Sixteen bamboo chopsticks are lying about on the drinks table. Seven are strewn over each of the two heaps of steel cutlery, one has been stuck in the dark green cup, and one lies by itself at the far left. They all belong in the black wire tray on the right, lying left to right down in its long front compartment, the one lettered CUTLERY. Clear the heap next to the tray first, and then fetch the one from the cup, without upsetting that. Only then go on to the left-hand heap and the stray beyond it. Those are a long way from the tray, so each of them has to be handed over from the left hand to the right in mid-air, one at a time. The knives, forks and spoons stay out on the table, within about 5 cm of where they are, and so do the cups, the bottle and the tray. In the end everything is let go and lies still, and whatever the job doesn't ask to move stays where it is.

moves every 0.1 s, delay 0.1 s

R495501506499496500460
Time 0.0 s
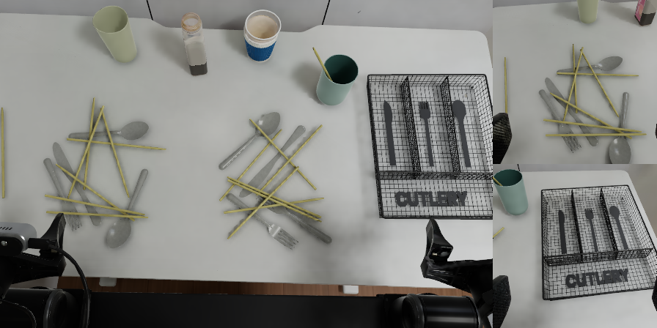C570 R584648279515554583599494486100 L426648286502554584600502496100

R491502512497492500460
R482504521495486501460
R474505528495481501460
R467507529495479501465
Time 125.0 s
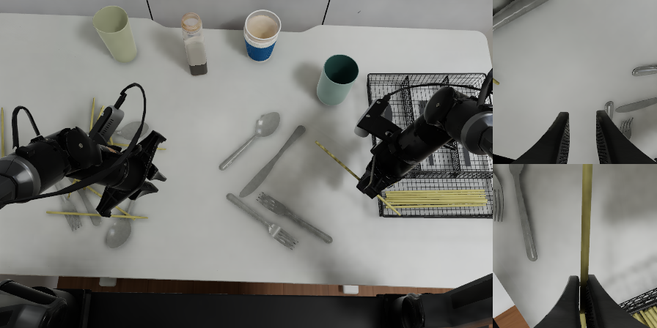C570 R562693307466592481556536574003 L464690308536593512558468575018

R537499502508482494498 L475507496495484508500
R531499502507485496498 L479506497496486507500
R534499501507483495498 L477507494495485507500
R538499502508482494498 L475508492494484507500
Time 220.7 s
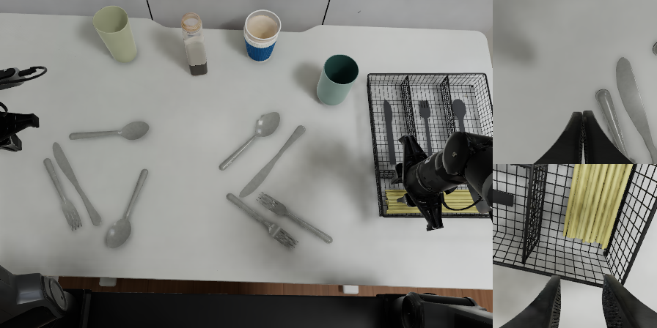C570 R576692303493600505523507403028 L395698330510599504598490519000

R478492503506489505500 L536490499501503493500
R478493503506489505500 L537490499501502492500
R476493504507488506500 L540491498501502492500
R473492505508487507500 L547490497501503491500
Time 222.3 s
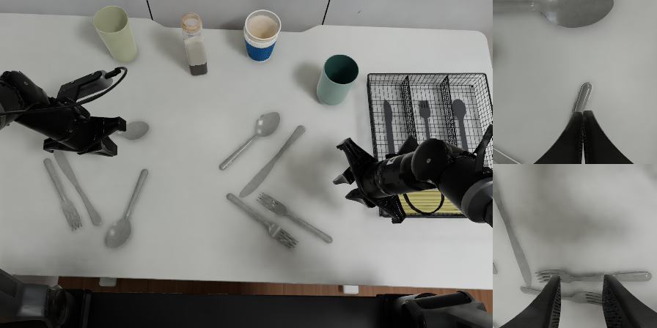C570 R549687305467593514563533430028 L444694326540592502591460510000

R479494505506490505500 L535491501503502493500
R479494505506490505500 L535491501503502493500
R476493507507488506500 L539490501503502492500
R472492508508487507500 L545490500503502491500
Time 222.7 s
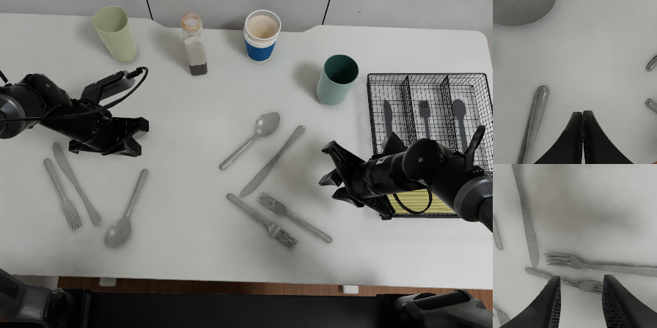C570 R542687304460591513570539440028 L456693325546589502588454508000

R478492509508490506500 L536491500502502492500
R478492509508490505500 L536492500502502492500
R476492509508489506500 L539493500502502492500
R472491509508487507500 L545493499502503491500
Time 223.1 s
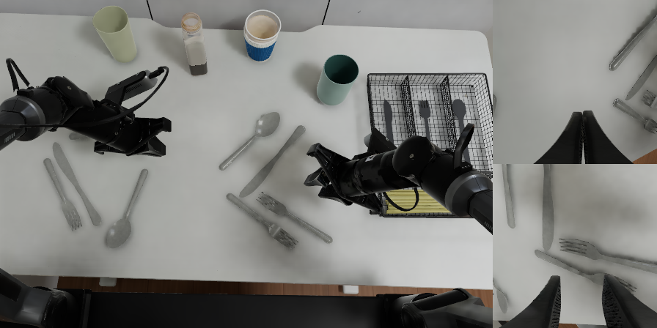C570 R536686305453588512575546452028 L468691325553585503585447506000

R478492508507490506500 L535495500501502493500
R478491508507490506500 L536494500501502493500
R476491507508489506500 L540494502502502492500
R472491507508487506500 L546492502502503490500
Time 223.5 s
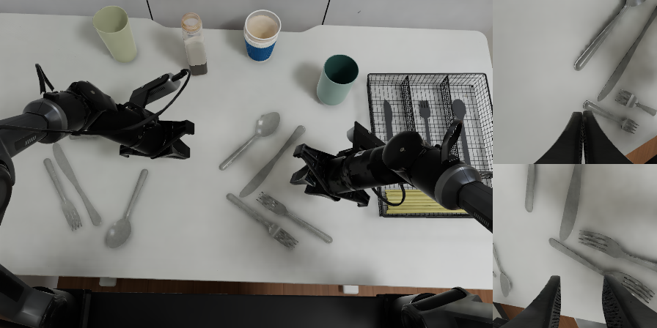C570 R529685306447584511577553464028 L480691323559581502581441504000

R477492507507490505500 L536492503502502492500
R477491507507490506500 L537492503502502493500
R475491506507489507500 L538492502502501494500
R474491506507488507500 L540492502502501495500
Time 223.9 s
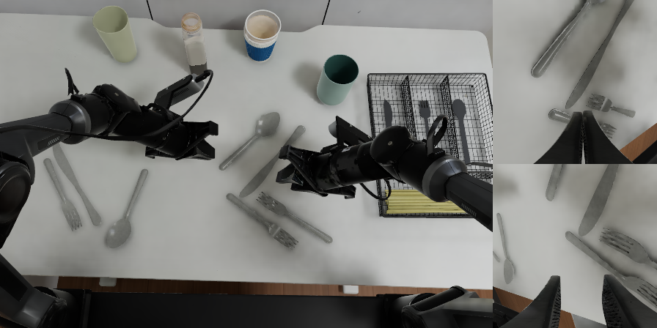C570 R523684307443581509578558477028 L492690322564577501576436503000

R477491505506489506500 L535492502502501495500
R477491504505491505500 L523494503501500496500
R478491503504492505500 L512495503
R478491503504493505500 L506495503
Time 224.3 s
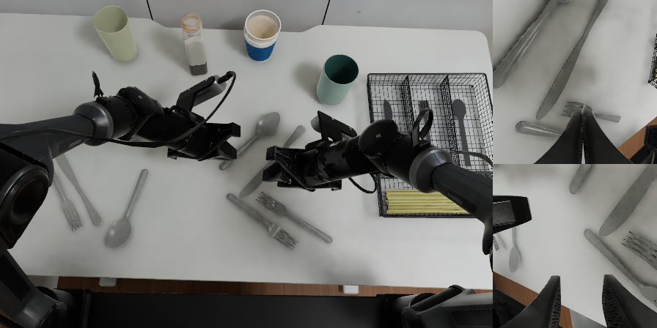C570 R516684308438578506578562489028 L500690322567574501574433501000

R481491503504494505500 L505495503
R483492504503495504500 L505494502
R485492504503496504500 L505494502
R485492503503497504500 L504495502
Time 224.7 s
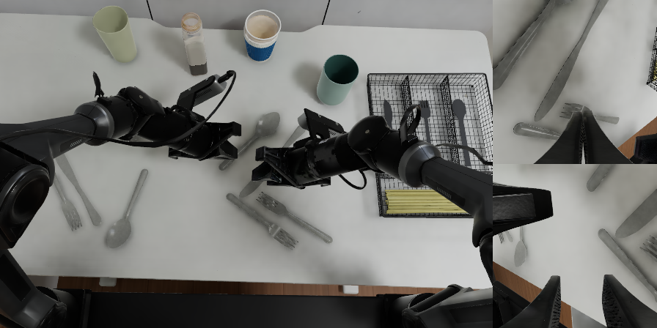C570 R512683309436577504577564495028 L501689322567574502574433502000

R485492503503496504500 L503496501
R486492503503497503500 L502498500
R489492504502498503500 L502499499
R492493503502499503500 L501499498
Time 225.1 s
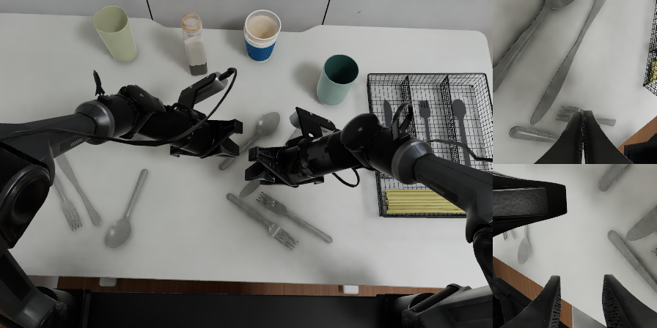C570 R509683309435576503576565498028 L502689323568574502574432501000

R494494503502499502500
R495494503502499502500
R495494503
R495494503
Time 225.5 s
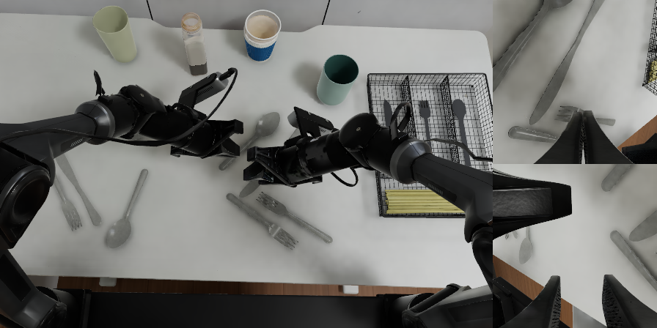C570 R508682309435576503576565499028 L502688323568573502573432501000

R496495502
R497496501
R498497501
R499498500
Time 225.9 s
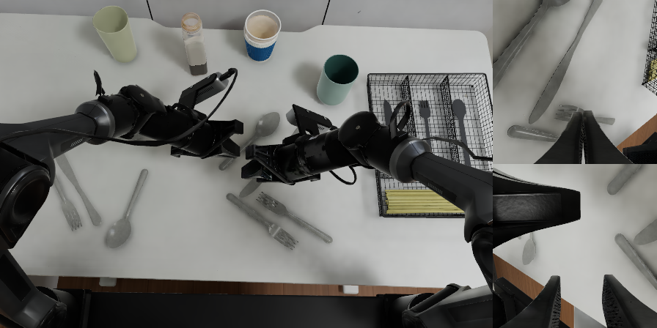C570 R507681310434575504575566500028 L502688323568573502573432501000

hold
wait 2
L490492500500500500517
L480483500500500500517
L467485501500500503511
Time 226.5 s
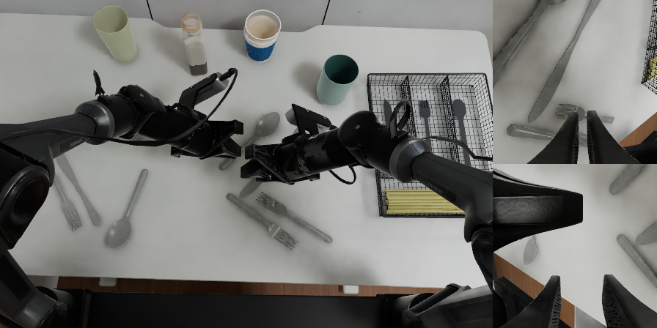C570 R507681310434575504575566500028 L501687322568573501573432501011

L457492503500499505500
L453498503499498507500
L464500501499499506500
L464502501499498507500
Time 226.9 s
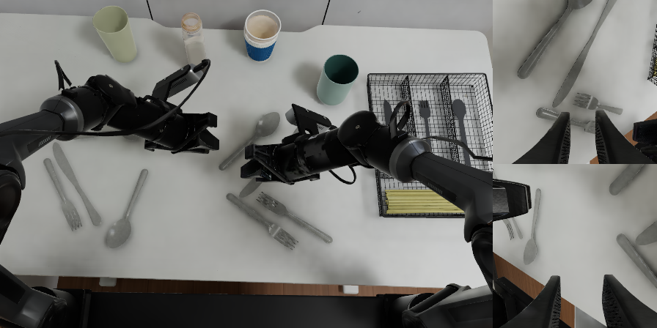C570 R507681310434575504575566500028 L489684324566575502575434501017

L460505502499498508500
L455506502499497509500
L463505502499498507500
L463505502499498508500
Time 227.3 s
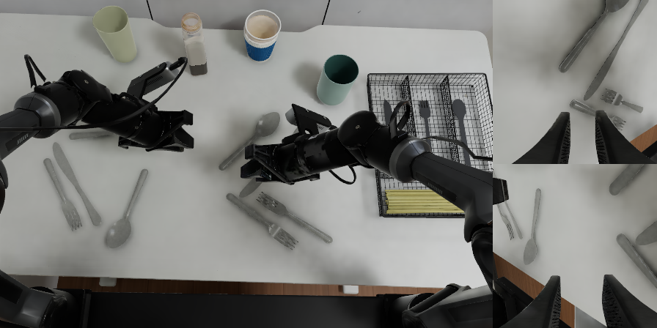C570 R507681310434575504575566500028 L477685325560580503580440503017

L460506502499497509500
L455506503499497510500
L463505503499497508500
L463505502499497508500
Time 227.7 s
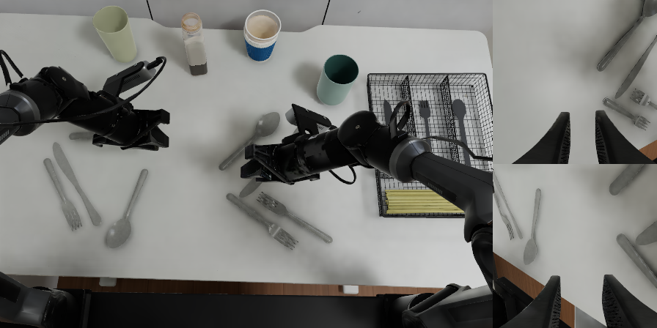C570 R507681310434575504575566500028 L465687327553585503585447505017

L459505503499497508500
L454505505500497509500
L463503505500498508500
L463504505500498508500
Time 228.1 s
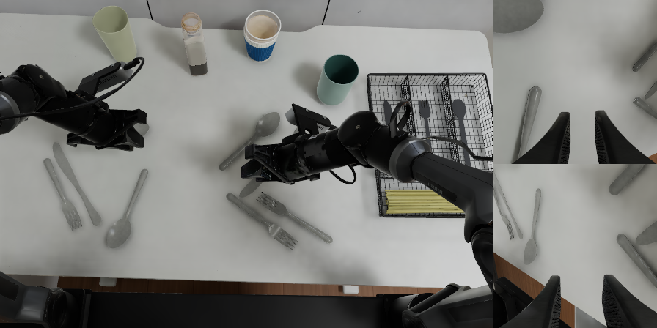C570 R507681310434575504575566500028 L453689327546589503588453508017

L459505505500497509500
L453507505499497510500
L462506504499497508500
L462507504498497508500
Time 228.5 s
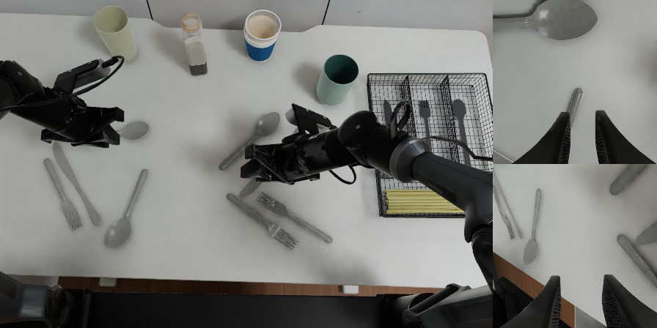C570 R507681310434575504575566500028 L441690329539592505592461509017

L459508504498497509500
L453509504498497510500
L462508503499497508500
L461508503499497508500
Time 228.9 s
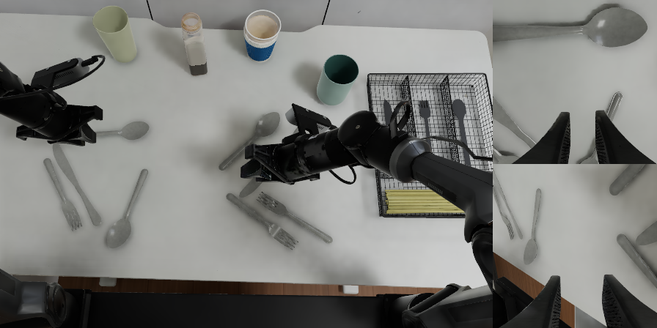C570 R507681310434575504575566500028 L429691331531595505594469511017

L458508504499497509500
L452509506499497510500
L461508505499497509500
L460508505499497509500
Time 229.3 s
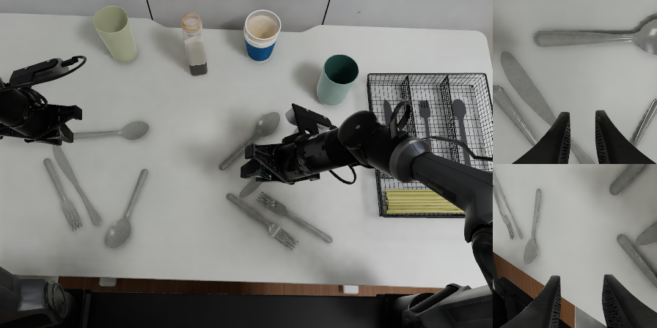C570 R507681310434575504575566500028 L417693332523597504596476513017

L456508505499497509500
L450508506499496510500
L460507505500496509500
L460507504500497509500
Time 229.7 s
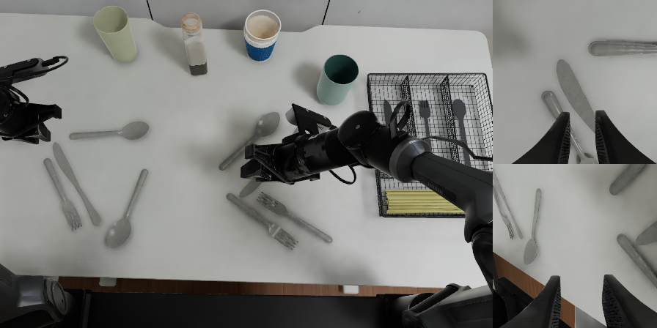C570 R507681310434575504575566500028 L405695333516599503598484515017

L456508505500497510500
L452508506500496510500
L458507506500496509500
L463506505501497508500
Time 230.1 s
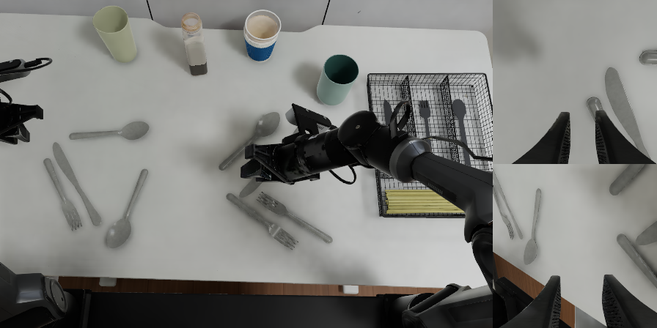C570 R507681310434575504575566500028 L394697334508600502598492517017

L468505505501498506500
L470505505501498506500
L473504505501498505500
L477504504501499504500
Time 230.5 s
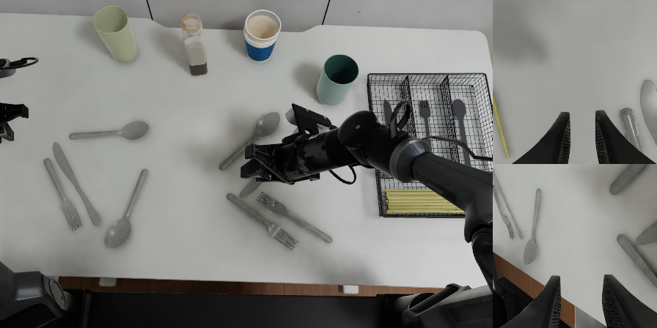C570 R507681310434575504575566500028 L386699335504600502598496520017

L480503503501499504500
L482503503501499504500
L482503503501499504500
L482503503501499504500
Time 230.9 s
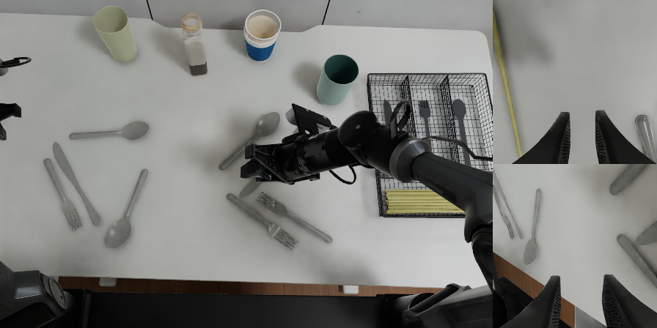C570 R507681310434575504575566500028 L382699336502600502598497520017

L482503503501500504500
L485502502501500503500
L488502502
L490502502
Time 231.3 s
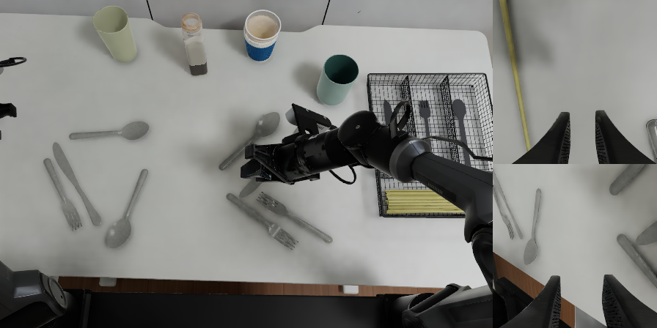C570 R507681310434575504575566500028 L379700336501600502598498521017

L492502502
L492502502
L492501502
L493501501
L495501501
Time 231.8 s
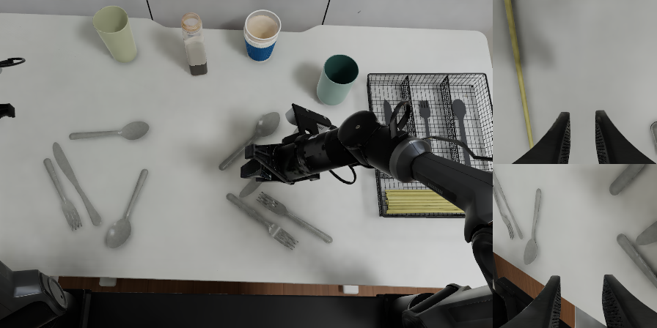C570 R507681310434575504575566500028 L378700336500600502598499521017

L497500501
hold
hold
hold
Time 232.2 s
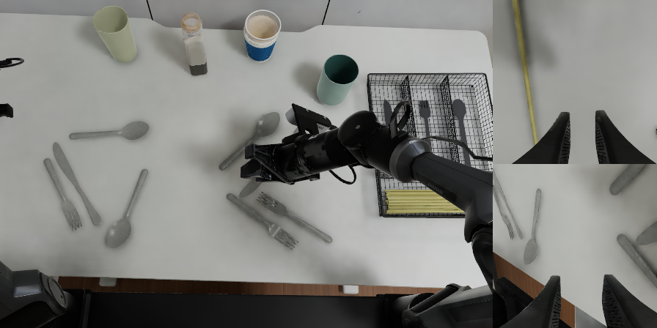C570 R507681310434575504575566500028 L377700337499600503598500520017

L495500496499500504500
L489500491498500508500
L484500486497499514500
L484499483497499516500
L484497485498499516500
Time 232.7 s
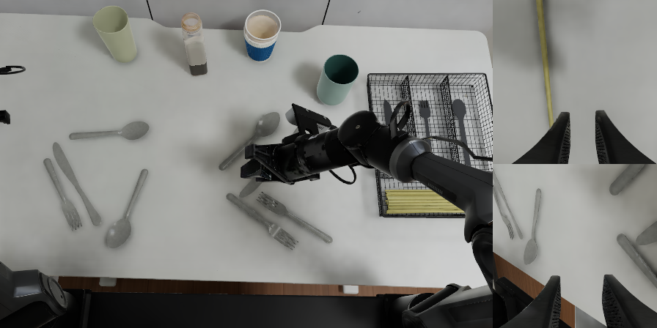C570 R507681310434575504575566500028 L372701333489599500597510520017

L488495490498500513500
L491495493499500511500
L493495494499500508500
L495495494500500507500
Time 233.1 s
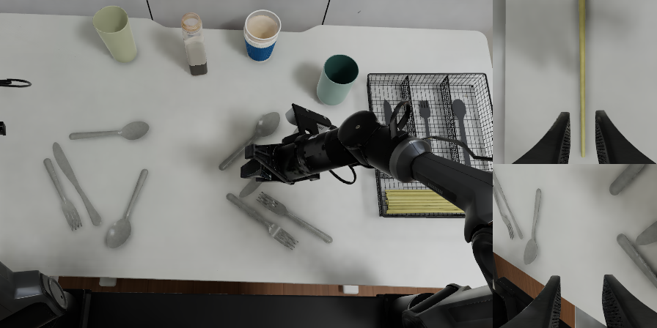C570 R507681310434575504575566500028 L367701329475597497595525520017

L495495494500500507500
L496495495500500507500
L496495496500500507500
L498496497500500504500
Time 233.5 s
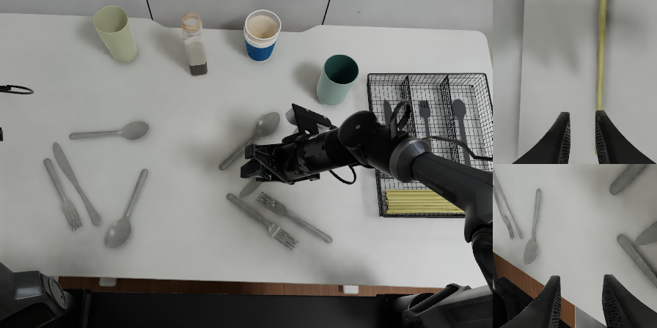C570 R507681310434575504575566500028 L364701327468595496593532519017

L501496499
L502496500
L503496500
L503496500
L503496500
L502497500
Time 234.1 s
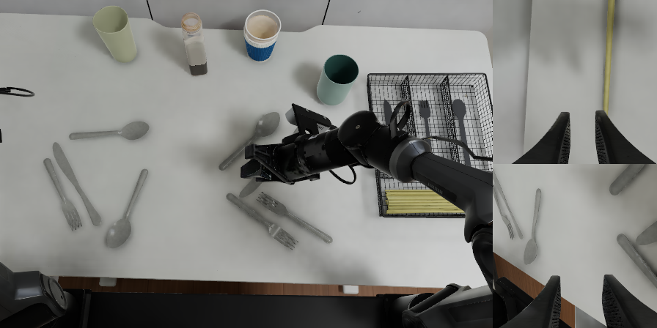C570 R507681310434575504575566500028 L363701327466594496592534519017

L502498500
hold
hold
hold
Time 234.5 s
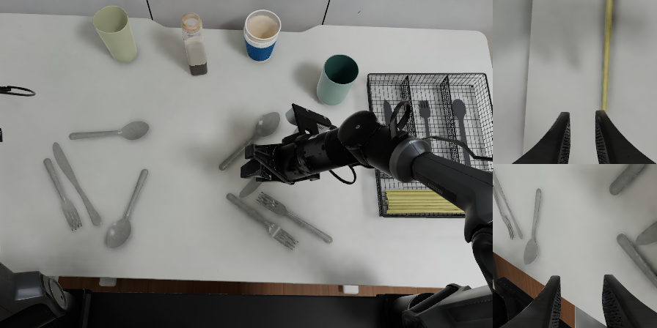C570 R507681310434575504575566500028 L364700327466594496592534519017

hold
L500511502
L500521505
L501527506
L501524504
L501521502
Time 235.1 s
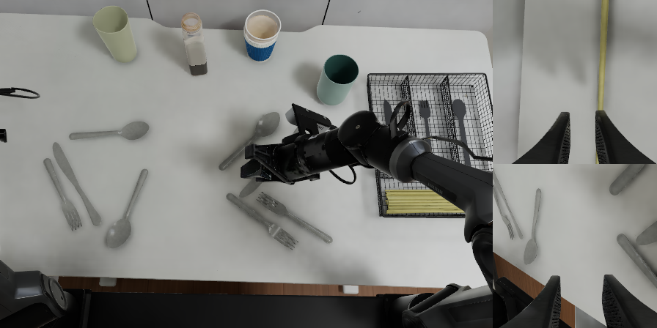C570 R507681310434575504575566500028 L364704328465594497592535520017

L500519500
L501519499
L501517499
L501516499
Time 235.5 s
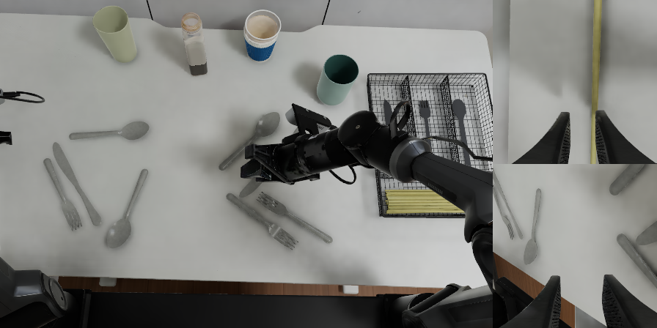C570 R507681310434575504575566500028 L364708329465594497592535520017

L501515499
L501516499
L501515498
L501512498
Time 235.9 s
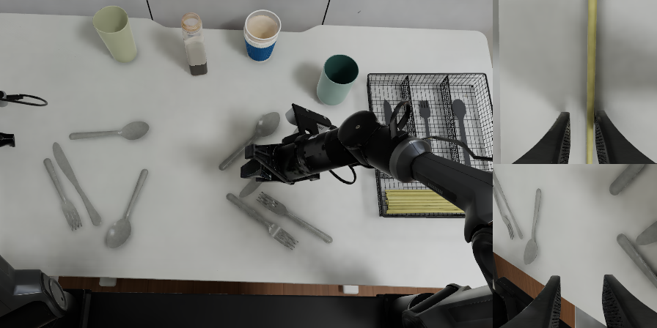C570 R507681310434575504575566500028 L364711329465594497591535520017

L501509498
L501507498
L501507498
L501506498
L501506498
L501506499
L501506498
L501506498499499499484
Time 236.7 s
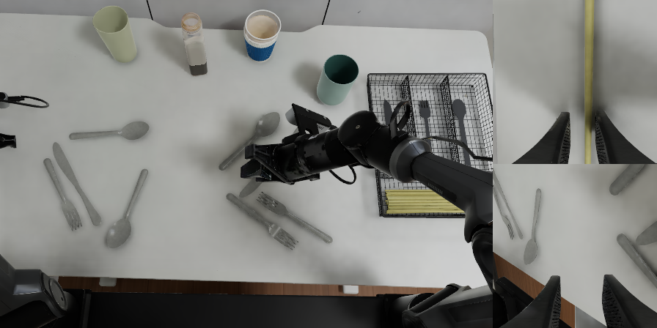C570 R507681310434575504575566500028 L364712329465593497592535520017

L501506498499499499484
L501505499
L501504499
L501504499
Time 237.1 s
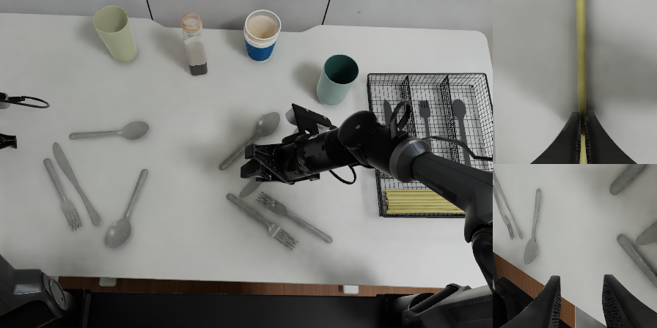C570 R507681310434575504575567500028 L364713329465594497592535520003

L501504499
L501504499
L501504499
L501504499
L501504499
L501504499
L501504499
L501504499
L501504499
L501493498
L501482498
L508470498499500498499
L515458499501500497499
L518455501501500496499
L528464501501501493499
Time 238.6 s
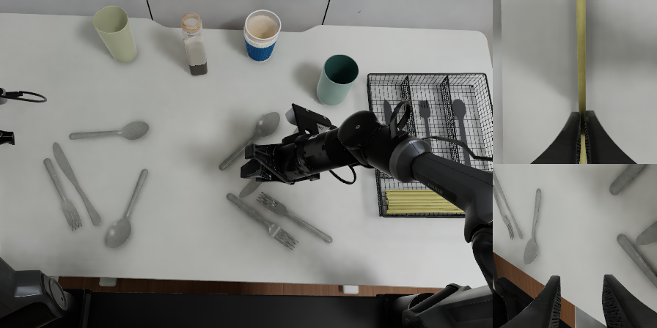C570 R507681310434575504575567500028 L366706329467594497592533519003

L537474499501502490499
L543479499502502489499
L534484498501501492499
L536488497501501491499
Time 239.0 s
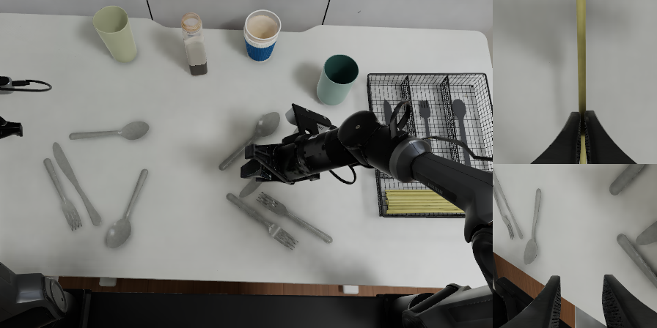C570 R507681310434575504575567500028 L377699329475597498595524518003

L539489497501502490499
L546490497501502488499
L536490498501502491499
L537491498501502491499
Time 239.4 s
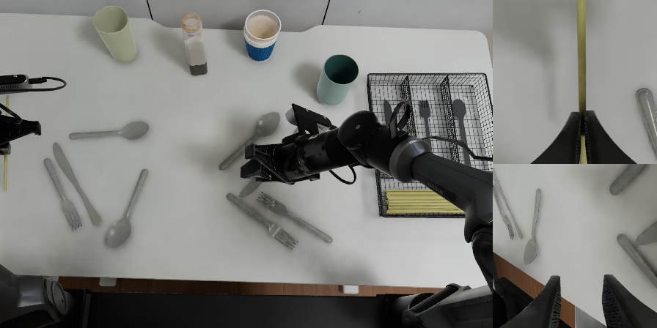C570 R507681310434575504575567500028 L389698328485599499597515517003

L540490498501502490499
L546490498501502488499
L536491498501502491499
L537491498501502490499
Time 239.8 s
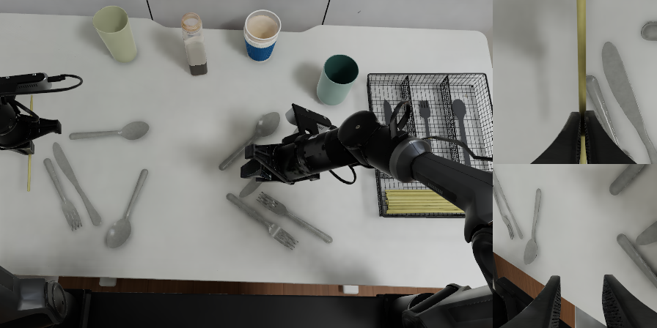C570 R507681310434575504575567500028 L401697328495600500599505515003

L540491497502502490499
L547490497502502488499
L537490498501502490499
L537490498501502490499
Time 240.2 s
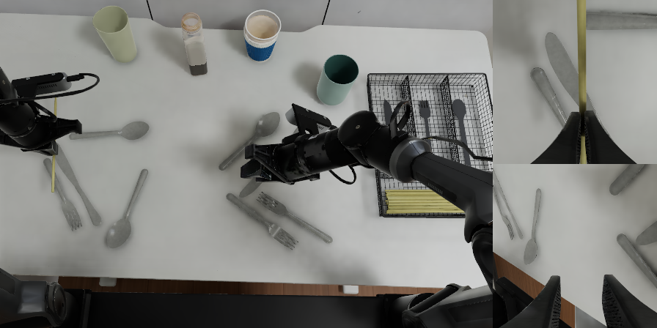C570 R507681310434575504575567500028 L413696327505600501599495514003

L540490498502502489499
L547490498502503488499
L537491498502502490499
L537490498502502490499
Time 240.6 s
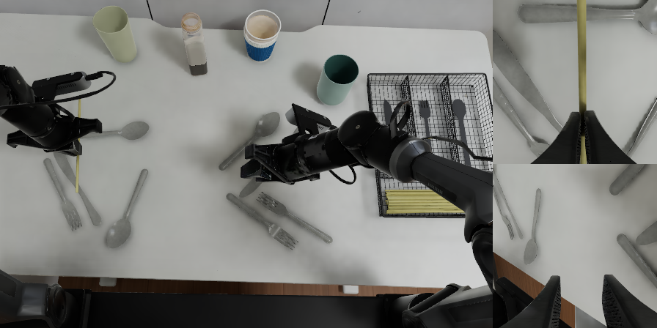C570 R507681310434575504575567500028 L425695327515599501598485512003

L541490498502502489499
L547489498502503488499
L537490499502503490499
L537490500503502490499
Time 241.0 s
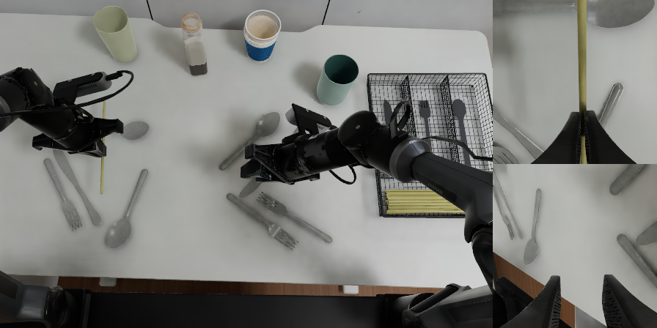C570 R507681310434575504575567500028 L438695326525597501596476511002

L541489500503502489499
L547489500503503488499
L536490500503502490499
L536490501503502490499
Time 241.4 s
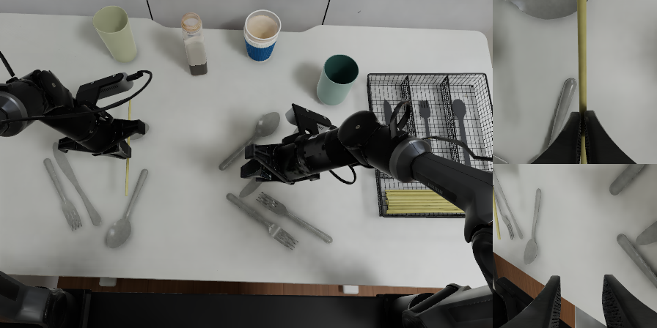C570 R507681310434575504575567500028 L450694324534594500594466509002

L540490501504502489499
L546490501504502488499
L536492501503502490499
L536492501503502490499
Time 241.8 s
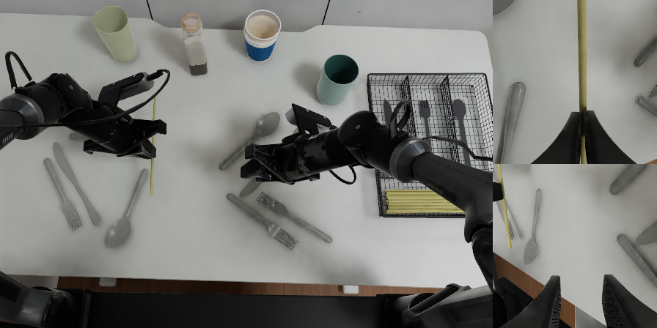C570 R507681310434575504575567500028 L463692324544590501590456507002

L539493501502502489499
L546493500502502488499
L536494501502502490499
L536493502503502490499
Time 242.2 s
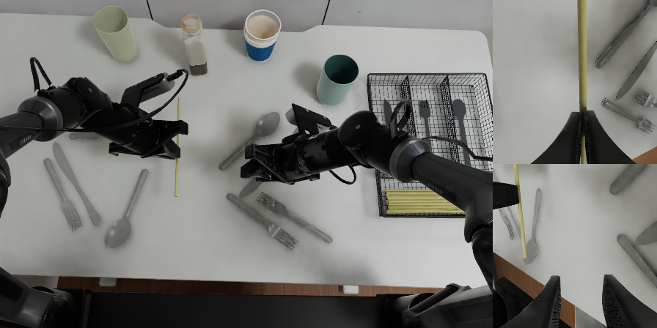C570 R507681310434575504575567500028 L474692323552585501585448505002

L540491503503502489499
L544491503503502488499
L536490504503501489499
L531490505503501492499
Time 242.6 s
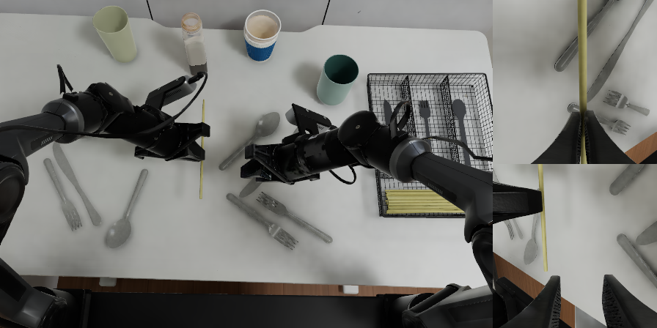C570 R507681310434575504575567500028 L486691322560580500580440504002

L528490505503501494499
L526491505503501495499
L522491504503500495499
L519492504503500495499
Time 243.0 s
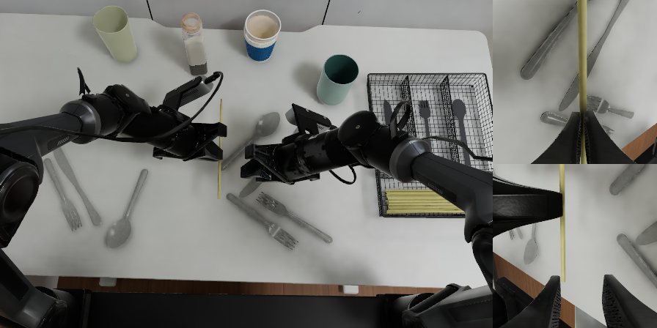C570 R507681310434575504575567500028 L494691322564577500577436502002

L516492504503500496499
L515491504502501496499
L514491504502501496499
L514491504502501496499
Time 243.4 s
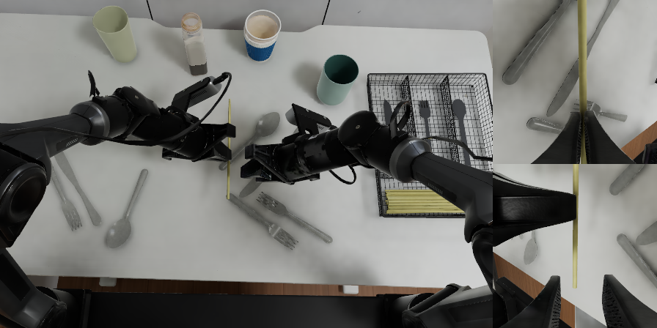C570 R507681310434575504575567500028 L498691322565576501576435502002

L514491503502500496499
L511492504502500497499
L508492504502500497499
L506492504502500497499
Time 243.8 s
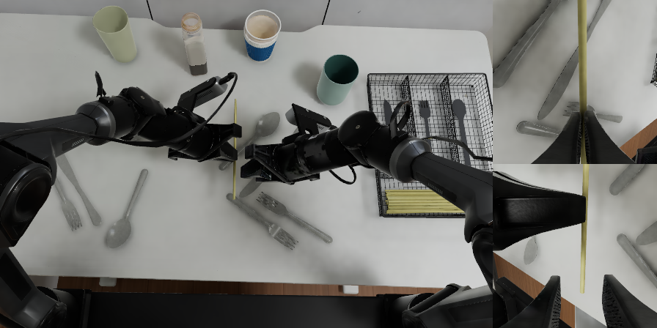C570 R507681310434575504575567500028 L500691322566575500575434502002

L505492504502500497499
L505492504502500497499
L505492503502501498499
L504493503
